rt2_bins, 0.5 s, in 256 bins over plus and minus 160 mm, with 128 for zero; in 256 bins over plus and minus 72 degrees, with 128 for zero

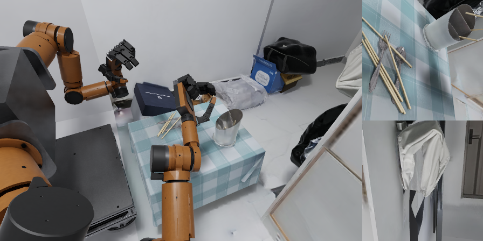R 609 -150 331, 96 -21 17, -5 -76 -65, 10, tips -96 -83 140, -81 -92 138, -54 -104 135, -37 -90 42, -19 -109 35. L 340 167 305, 29 -82 -50, 59 -26 77, 84, tips -95 67 155, -127 154 152, -103 174 151, -37 90 43, -19 109 35. Camera 223 -673 794, 30 65 -70, 91 -42 0

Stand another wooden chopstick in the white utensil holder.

0 151 87 121 104 116 117 240 128 128 128 128 128 128 128 128 128 128 128 128 128 128 128 128 128 128 128 128 128 113 128 128 128 128 128 128 128 128 128 128 128 128 128 128 128
